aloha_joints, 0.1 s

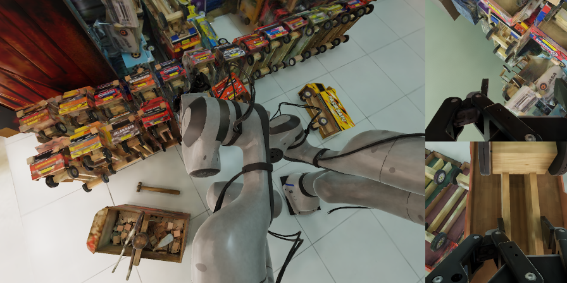R joints 9 -21 38 -156 -77 154 85, 384 93 228, 78 -5 -63, -32 83 -46, 43. L joints -16 -58 25 -150 -140 194 118, 409 337 459, 95 2 -31, -23 73 -65, 76. Camera 47 344 931, 28 -11 -95, -16 -99 7
[-0.283, -1.005, 0.438, -2.618, -2.447, 3.394, 2.066, 0.86, 0.154, -0.361, 0.666, -2.718, -1.346, 2.679, 1.484, 0.49]

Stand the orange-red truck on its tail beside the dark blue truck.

[-0.283, -1.005, 0.438, -2.618, -2.447, 3.394, 2.066, 0.86, 0.104, -0.310, 0.698, -2.687, -1.553, 2.735, 1.795, 0.04]
